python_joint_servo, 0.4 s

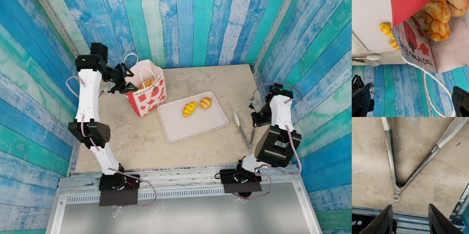R joints -25 84 69 -76 0 -37, 219 -404 136, -1 0 -100, 22 -98 -1, 33. L joints -2 108 128 -89 36 -112, 385 191 318, 27 -60 -75, 95 27 13, 77. Camera -190 11 980, 49 -1 -87, -5 -100 -2
right.servo_j([-0.429, 1.466, 1.209, -1.328, 0.006, -0.645])
right.gripper.move(0.033)
left.servo_j([-0.033, 1.892, 2.240, -1.546, 0.632, -1.957])
left.gripper.move(0.077)

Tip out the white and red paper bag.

right.gripper.move(0.034)
left.servo_j([-0.034, 1.903, 2.253, -1.617, 0.653, -1.960])
left.gripper.move(0.078)
